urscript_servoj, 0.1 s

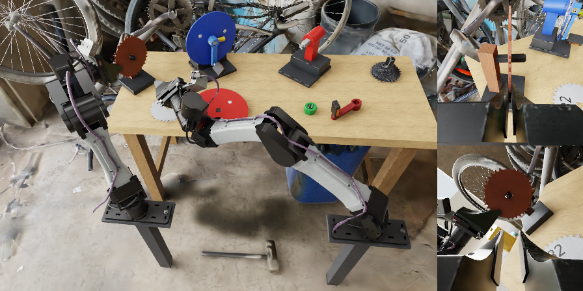R joints 67 153 121 49 35 41, 353 301 665, 84 49 25, 48 -44 -75, 22. L joints 39 99 54 44 68 1, 424 466 672, 87 -50 -1, -50 -87 0, 4. Camera -410 -17 1332, 61 12 -78, 12 -99 -6
servoj([1.1724, 2.6665, 2.1129, 0.8635, 0.6176, 0.7115]) # right
rq_move(191) # right
servoj([0.6786, 1.7343, 0.9496, 0.7732, 1.1952, 0.0143]) # left
rq_move(244) # left

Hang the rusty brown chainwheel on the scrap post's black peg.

servoj([0.6829, 1.7496, 0.9654, 0.7758, 1.1995, 0.0085]) # left
rq_move(255) # left
